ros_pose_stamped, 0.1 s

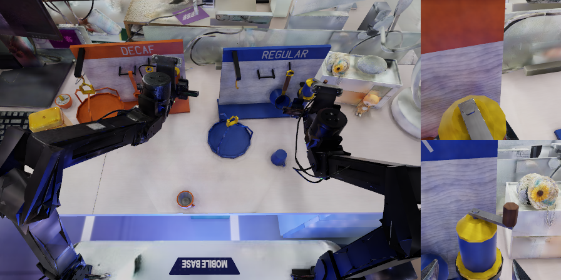R 465 -310 150, 97 -17 -16, -17 -99 0, 55. L 514 92 163, 94 -14 -32, -14 -99 0, 36. Camera 0 -5 716, 48 -2 -88, 1 -100 2
right_pose: {position: {x: 0.4648, y: -0.3098, z: 0.1499}, orientation: {x: 0.761, y: -0.063, z: 0.644, w: 0.055}}
right_gripper: {position: 0.0545}
left_pose: {position: {x: 0.5138, y: 0.0923, z: 0.1627}, orientation: {x: 0.811, y: -0.060, z: 0.581, w: 0.041}}
left_gripper: {position: 0.0362}

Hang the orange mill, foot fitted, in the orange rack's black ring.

right_pose: {position: {x: 0.4648, y: -0.3099, z: 0.1500}, orientation: {x: 0.760, y: -0.064, z: 0.644, w: 0.056}}
right_gripper: {position: 0.0549}
left_pose: {position: {x: 0.5139, y: 0.0921, z: 0.1535}, orientation: {x: 0.812, y: -0.062, z: 0.578, w: 0.042}}
left_gripper: {position: 0.0216}
